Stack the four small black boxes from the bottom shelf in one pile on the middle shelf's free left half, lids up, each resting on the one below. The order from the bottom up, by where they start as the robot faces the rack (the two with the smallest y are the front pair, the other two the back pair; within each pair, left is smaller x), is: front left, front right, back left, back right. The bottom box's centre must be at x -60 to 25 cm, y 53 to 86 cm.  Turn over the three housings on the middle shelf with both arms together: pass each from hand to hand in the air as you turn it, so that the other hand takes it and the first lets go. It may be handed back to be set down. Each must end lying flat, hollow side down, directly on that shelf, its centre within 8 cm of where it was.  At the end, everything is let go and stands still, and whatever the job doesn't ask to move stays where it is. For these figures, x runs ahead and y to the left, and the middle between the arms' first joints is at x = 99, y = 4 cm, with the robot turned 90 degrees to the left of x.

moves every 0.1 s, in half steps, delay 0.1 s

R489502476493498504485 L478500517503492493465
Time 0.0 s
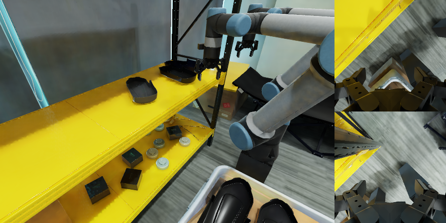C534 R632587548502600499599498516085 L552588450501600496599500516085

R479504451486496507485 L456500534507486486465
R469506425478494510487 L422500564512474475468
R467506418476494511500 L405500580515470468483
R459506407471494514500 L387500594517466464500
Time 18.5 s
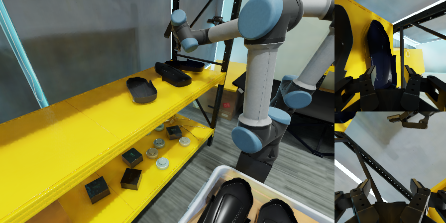C534 R565534542432499573448430451070 L524571538507559581540424552050

R506488513505504497500 L568582476509462521500
R499500503 L576568481502460521500
R498502501 L576562481500460522500
L562542485498470516500
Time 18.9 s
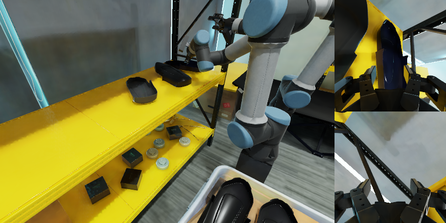C534 R566532543433498574447432450070 L536585535480556580535428559050

L547530488501478512500
L524510493502490506500
L514502496
L504494499
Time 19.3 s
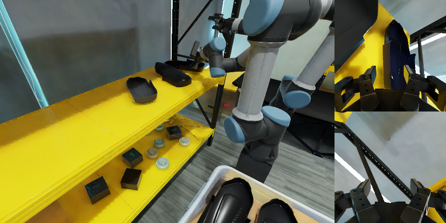C534 R566532543433499574446432450070 L542590533469555578533430563050

L504496499
L504496499
L502496499
hold
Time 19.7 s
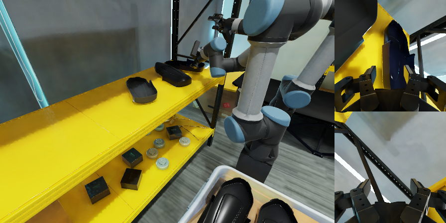C534 R566532543433499574446432450070 L542589533469555578533430563050

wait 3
L492516524
L483534550
L471556579
L465564591500502500500
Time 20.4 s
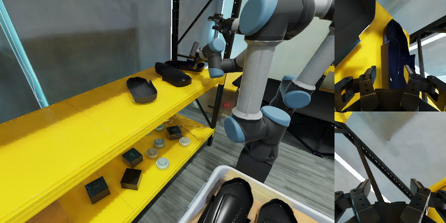C534 R566532543433499574446432450070 L541593539469554578534429562050

L466560583
L471550568
L479538548
L481532544
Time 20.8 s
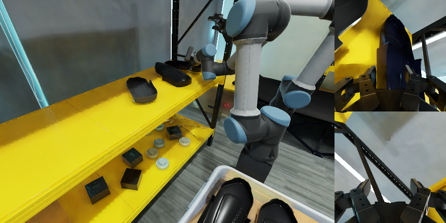C534 R566532543433499574446432450070 L535603554470554578534429562050

L485524532
L486520526
L490514514500500500460
L493510507500500500460
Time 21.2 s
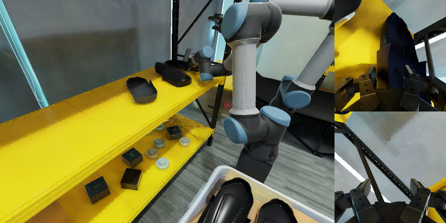C534 R566532543433499574446432450070 L534606558470554578534429562047

L496506501499500498460
L496506501499500498468
L496506501499500498468
L496506501500500500468
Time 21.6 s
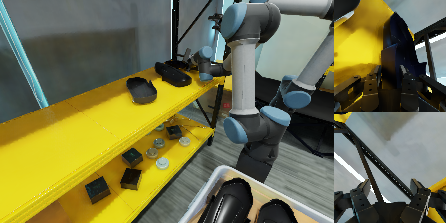C534 R566532543433499574446432450070 L533606559470554579534429562032

L498504501
L500504500
hold
hold
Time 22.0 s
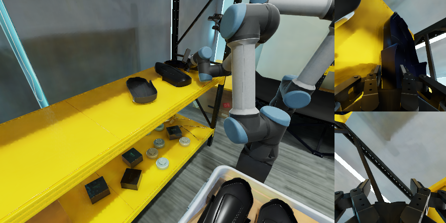C534 R566532543433499574446432450070 L533606559470554579534429562032

L500474500
L500446500
R499508469499488498500 L498428494503498501490
R498518439499478496500 L497426488507496500490
R492534395498462494500 L488420460525488498490
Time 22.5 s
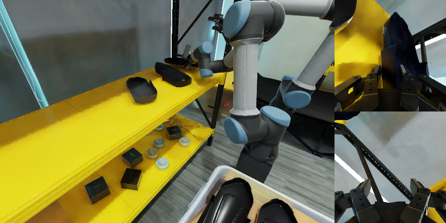C534 R565534539429500570449432447070 L533598558469554578533429562032

R487544372497456492500 L480414434539482498490
R467554371495452489500 L472402403555474497490
R449558385494456487500 L468392391561474498490
R446550423495468489500 L467388382564474498490
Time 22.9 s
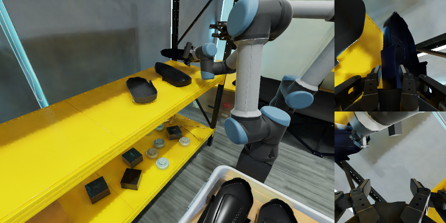C534 R560543517412506548461434436070 L528583543459531586524413543032

R456542448496478491500 L468390380563476501490
R477522479497490495500 L471394377563478501490
R492508491 L472394375564480503490
L475404380558482504490
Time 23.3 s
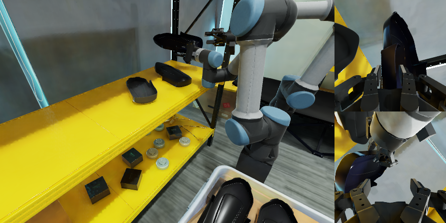C534 R554549511409511539464434434070 L523565522447498585521403510032

L477410383554484505490
L484430407541488504490
L490444427534492504490
L496470462517496503490
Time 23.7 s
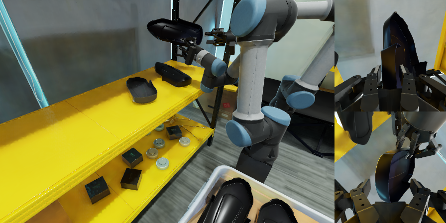C534 R554549511409511539464434434070 L519554507441476577523403488032

L499482481508498502490
L501494494
L501492494
L502492496
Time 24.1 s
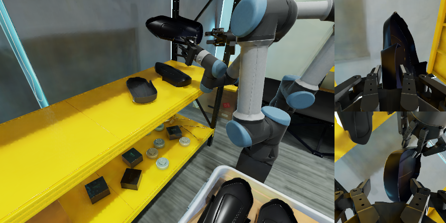C534 R554549511409511539464434434070 L519552504440472575524404484032

L502490496
L502492496
L502494499
hold
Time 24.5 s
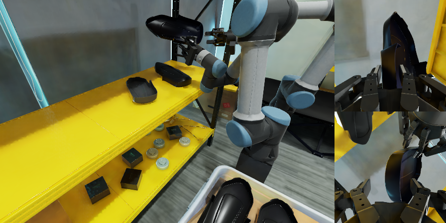C534 R554548511409511539464434434070 L519551503440472575524404483032

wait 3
R477500513502498499500
R456498524503498498500
R438500534505498497500
R437502535
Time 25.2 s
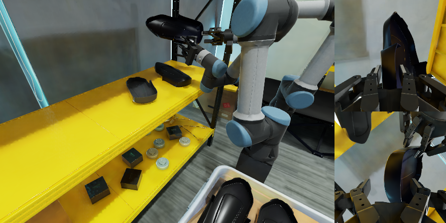C534 R550548513408511538464435433070 L519551503440471575524404483032

R440504533505498497500
R446504531
R466504518503498498460
R482506509502500499460
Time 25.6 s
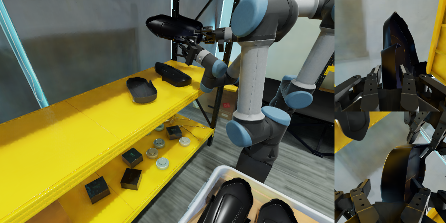C534 R540547519408511538464437431069 L519551503440471575524404483032

R494506502501500497460
R497506502499500498460
R496506501499500498463
R498508501500500500472
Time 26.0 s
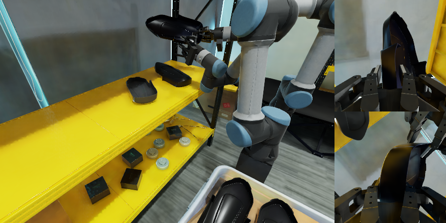C534 R539547519408511537464437431027 L519551503441471575524404483032

R498508504502500499473
R499508503502500499474
R499506503499500498475
R499506503
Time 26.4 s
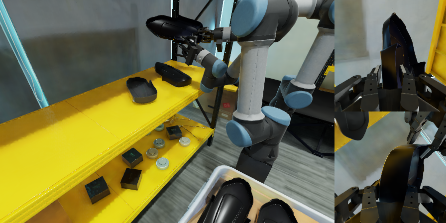C534 R539547519408511537465437431025 L519551503441471575524404483031

R499506503
R499504503
R499504503
R499504503
R499504503
R499504503
R499504503
R499504503
R499504503
R499504503
R499504503
R499504503
R499504503
R499504503
R499504503
R499504503
R499504503
R499504503
R499504503 L499500498500500500530
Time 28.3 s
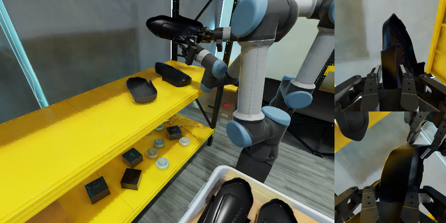C534 R539547519408511537465437431024 L519551503441471575524404483031

R499504503 L499500498500500500530
R499504503 L499500498500500500530
R499504503502502499482 L498500497500500500522
R500502500502502499490 L499502498500500500509
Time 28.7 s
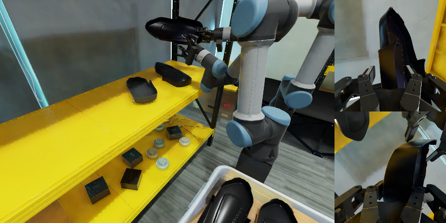C534 R539548520408512537464437431005 L519551503441471575524405483061

R499502498500500500495
R499500498500498500495
R499500498500498500495
hold
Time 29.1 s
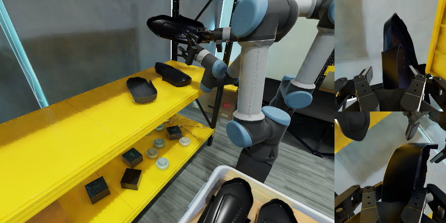C534 R539548520408512537464437431005 L519550503441471575524405482062

hold
hold
hold
L517510479
L535518455
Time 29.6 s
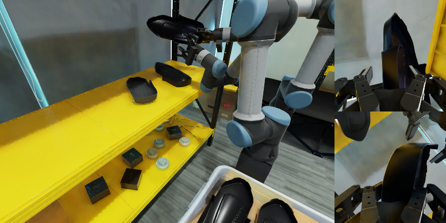C534 R539548520408512537464437431005 L520551503441471575524405483062

R503502508517504496495 L550524438
R504508517532508491495 L550522438
R507514529555514482495 L510522450488502503488
R509520535565516476495 L471520460474504505488
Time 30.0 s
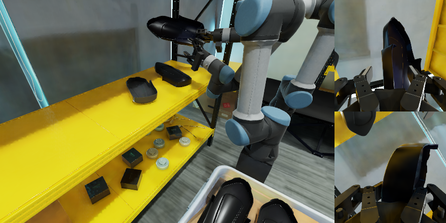C534 R539549522410510543458452423005 L527556492441473576524404484060

R511524541575520469495 L421530457453510509489
R511526541576520466495 L402538450442514510500
R512526543575522464495 L386546441436520512500
R512526543574524463495 L388544440437524511500
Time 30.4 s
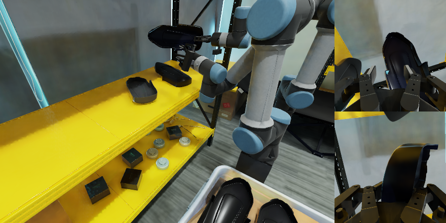C534 R541553530418503557443500418005 L511564484449498586529406515050

R513528544570526461495 L391544433443528509500
R511530545569526459495 L393544434447532507500
R510530544567526456495 L394542431453534505500
R510532544567526453495 L396540430457538504500
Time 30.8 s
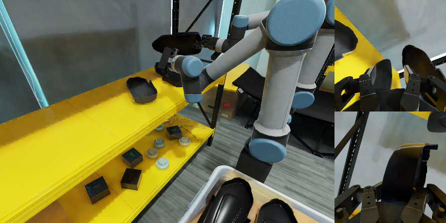C534 R543557538428494569437548439005 L492572473466527590539417540050

R509534542565526450495 L400538430466538503500
R509538542564526448495 L404536432472538502500
R505540540561526447495 L408532434479534502500
R505544540559526444495 L411528435481534501500
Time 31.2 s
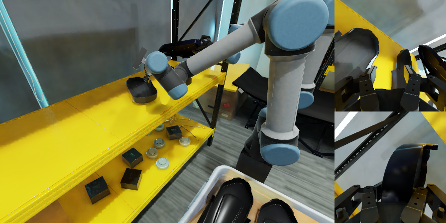C534 R545562545436486576452584476005 L474579460487544589549425545050

R503546534554524445495 L416528436486532500500
R501548531549522443495 L419526436487534499500
R500540522536516457495 L421526435492532498500
R499532517526512466495 L421524435493534500500
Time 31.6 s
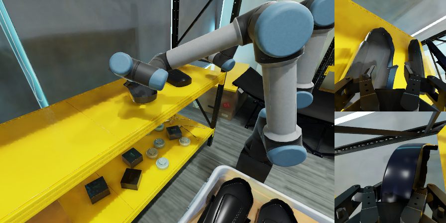C534 R545569551441482579482598509005 L460585449506552585558428539050

R501518509513506484495 L426522436496532501500
R502512506506502491495 L430520438496532501500
R502506503 L445516450497526499500
R501506502 L458514463498520501500
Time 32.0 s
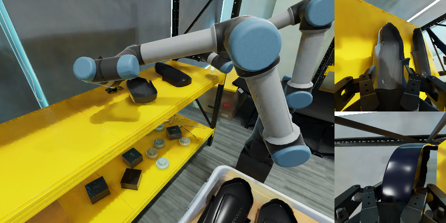C534 R545571552442481579489598515005 L447588439523554581564429529050

L479508480500510500500
L491504489
L498502497
hold
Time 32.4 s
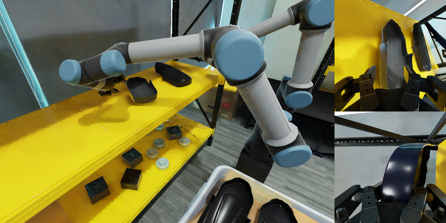C534 R545572552442481579489598515005 L445589436527554580565429526050

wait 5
R503520498502498499495
R506540494504496499495
R508560490508494497495
R507562488509492499495
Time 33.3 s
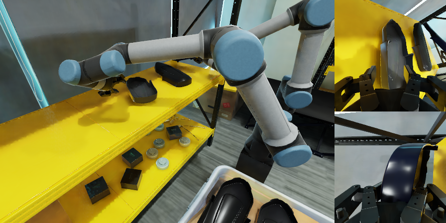C534 R545576551440480578489598517005 L445589436526554580565429526050

R506556491508492497495
R506548491506494498495
R504528495504498499540
R501514497503498501540
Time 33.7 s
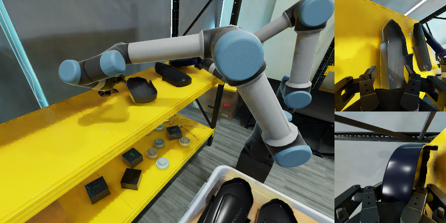C534 R547586549437477574490597521005 L445589436526554580565429526050

R500502500500500500540
R500502500500500500540
R504510502487508494540
R506518506477514491540
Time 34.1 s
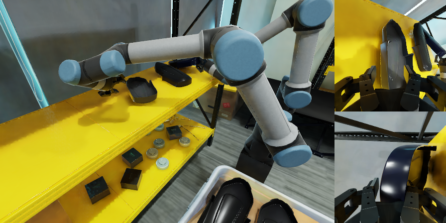C534 R547587549437478575490597520054 L445589436526554580565429526050

R509528506466522484531
R512528507466524484519
R511526505463524484507
R512526507466522484500
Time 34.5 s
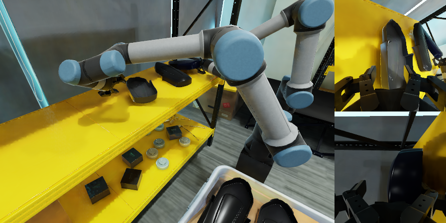C534 R549593551448502585502600499085 L445589436526554580565429526050

R509526506467520486500
R508526504469520487500
R508524504469520487500
R509524503469520487500
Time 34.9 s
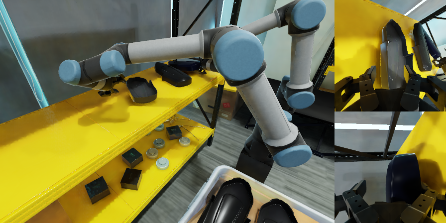C534 R551597552460524589510597478085 L445589436526554580565429526050

R509520499474516491500
R510516493481514493500
R523508463491506497500
R535502438
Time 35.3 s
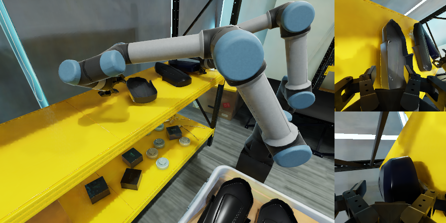C534 R553601551469537588512593465085 L445589436526554580565429526050

R540498427
R534494439
R520494465
R509494484
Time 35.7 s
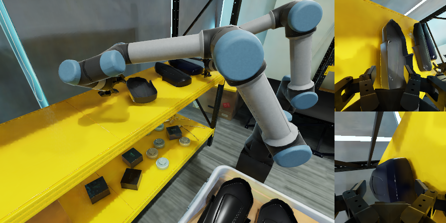C534 R559601539470538587513593464085 L445589436526554580565429526050

R502494499
R502494499
R502496499
hold
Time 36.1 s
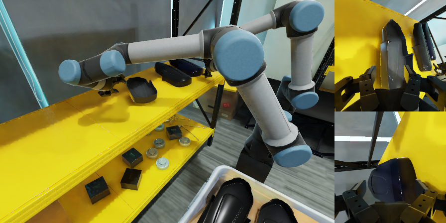C534 R560601539469538587513593464085 L445589436526554580565429526050

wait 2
R507480481 L508518523
R513460465 L515534548
R498456451491494504485 L525554577
R481468453482488509485 L529556591
